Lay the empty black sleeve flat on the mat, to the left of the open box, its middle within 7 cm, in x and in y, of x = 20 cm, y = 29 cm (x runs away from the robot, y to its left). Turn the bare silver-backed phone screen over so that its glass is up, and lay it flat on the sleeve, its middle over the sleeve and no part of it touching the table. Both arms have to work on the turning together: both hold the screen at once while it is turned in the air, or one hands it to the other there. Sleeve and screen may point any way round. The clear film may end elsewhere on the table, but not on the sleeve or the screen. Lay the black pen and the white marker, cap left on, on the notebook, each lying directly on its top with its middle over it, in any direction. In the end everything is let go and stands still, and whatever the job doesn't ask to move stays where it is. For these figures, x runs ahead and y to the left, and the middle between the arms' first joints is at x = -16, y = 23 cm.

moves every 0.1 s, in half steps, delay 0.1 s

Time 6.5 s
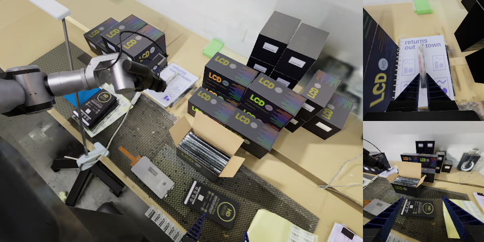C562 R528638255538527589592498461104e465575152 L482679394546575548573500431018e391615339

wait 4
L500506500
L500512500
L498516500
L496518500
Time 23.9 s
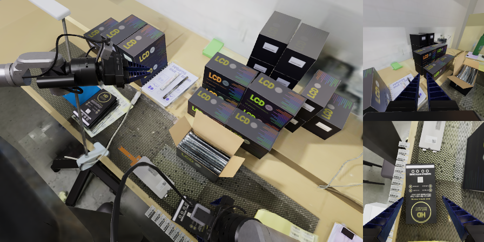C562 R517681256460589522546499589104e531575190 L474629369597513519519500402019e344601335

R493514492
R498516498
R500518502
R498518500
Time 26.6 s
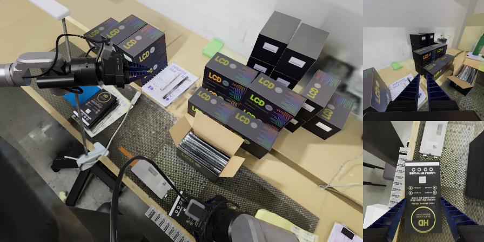C562 R510681261457588519546504589086e531581193 L474629369597513519519500402019e344601335

R415498548496500506490e494556525
R420494554e490558529
R422488558500502498490e488560533
R428482563502506496490e485560537
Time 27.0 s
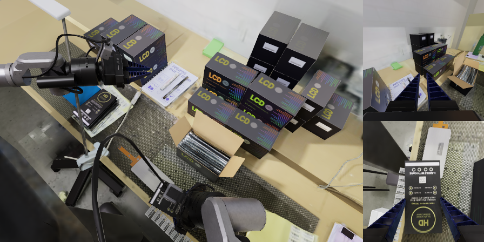C562 R494681271456588517548507588086e529593199 L474629369597513519519500402019e344601335

R435476567504510496490e483558537
R447474564506512496490e481552538
R454470562508512495490e480544534
R466472553508512497490e484534529
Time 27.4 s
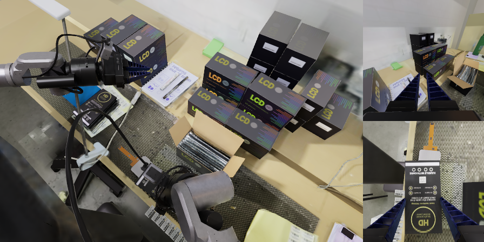C562 R483676284461589523556503583086e525603206 L474629369597513519519500402019e344601335

R475476540508510497490e488524521
R488486523504506498490e491514513
R493492511e496506506
R500496504
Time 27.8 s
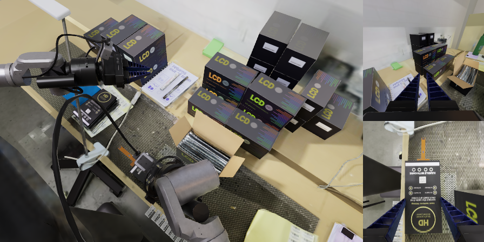C562 R479673289463589528560500580086e523607209 L474629369597513519519500402019e344601335

hold
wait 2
R497502508500502502490e500502506
R482506531500502506490e500506528
R466512561501504510490e500508560
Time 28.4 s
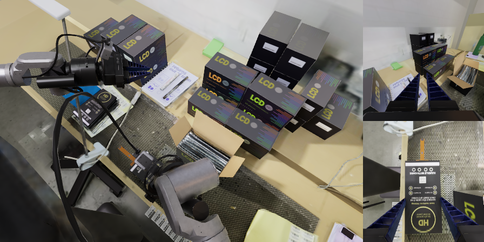C562 R478673292462588528560501580086e523608214 L474629369597513519519500402019e344601335

R452516586501504510490e499506588
R445522598499502510490e496500611
R442524605498500506490e489490623
R452526604e483478628
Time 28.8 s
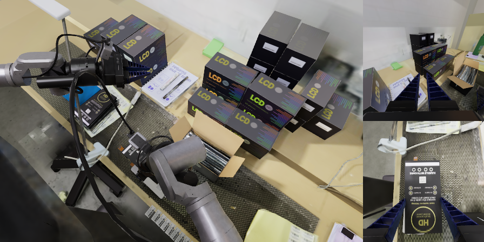C562 R467677311456585529562505578086e522607233 L474629369597513519519500402019e344601335

R457524599498500494490e475468624
R475524590499502488490e470460615
R486518579501500488490e471460594
R500514560501500488490e473466568
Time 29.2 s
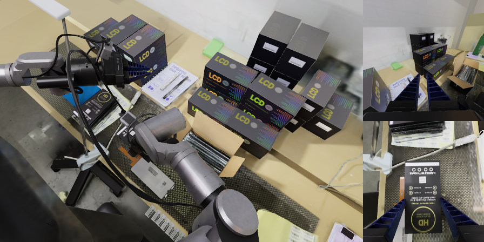C562 R460681329461587529562502578086e517602254 L474629369597513519519500402019e344601335

R505508540501502490490e483478541
R503504516e493490517
R500502504
hold
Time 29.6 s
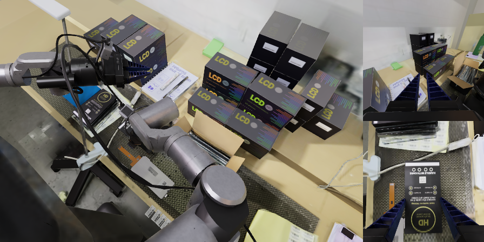C562 R460682334465589529563499578086e514598261 L474629369597513519519500402019e344601335

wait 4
R502508502
R504516504
R504520502
R502520500
